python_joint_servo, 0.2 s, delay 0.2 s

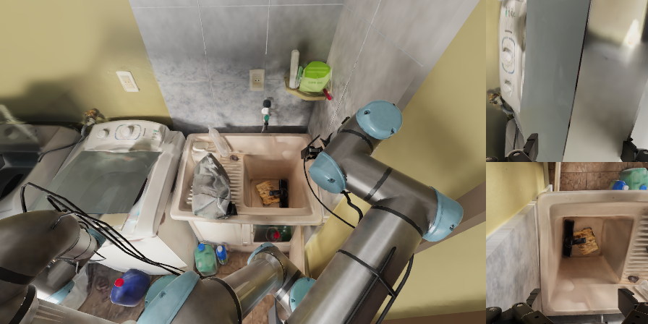R joints 45 -126 111 -95 -69 -41, 379 -265 854, 46 3 -89, 0 100 4, 88. L joints 157 -68 129 -198 -131 -59, 255 714 601, 82 26 -52, -49 -16 -86, 88. Camera -75 -32 1354, 66 4 -75, 4 -100 -2
right.servo_j([0.792, -2.192, 1.940, -1.655, -1.213, -0.708])
right.gripper.move(0.088)
left.servo_j([2.745, -1.183, 2.257, -3.464, -2.282, -1.032])
left.gripper.move(0.088)

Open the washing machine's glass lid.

left.servo_j([2.737, -1.347, 2.220, -3.408, -2.298, -1.140])
